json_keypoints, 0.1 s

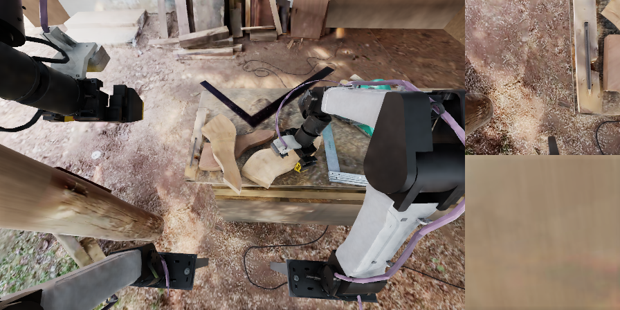R 355 -167 27, -13 23 -97, 90 44 -1, 93. L 274 270 309, 48 -1 -88, 1 -100 2, 94. Camera 40 9 545, 52 5 -85, 5 -100 -3
{"right": {"points": [370.6, -193.9, 142.5, 304.6, -191.6, 27.4, 406.1, -141.5, 25.9]}, "left": {"points": [216.4, 271.7, 414.0, 274.9, 213.0, 310.0, 274.1, 327.4, 307.9]}}

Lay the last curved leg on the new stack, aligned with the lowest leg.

{"right": {"points": [369.6, -194.9, 140.3, 303.3, -193.0, 25.2, 405.5, -142.2, 23.7]}, "left": {"points": [216.3, 271.7, 414.0, 274.8, 213.0, 310.1, 274.0, 327.4, 308.0]}}
